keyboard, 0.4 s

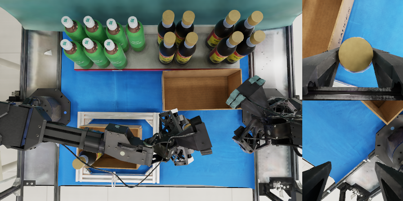R 261 550 -33, -1 100 0, 75 1 67, 54. L 102 606 -57, 57 80 18, 30 -1 -95, 35. Camera 870, -2 100 6, 100 2 0

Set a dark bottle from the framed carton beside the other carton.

L> d3 f11 w2 x35
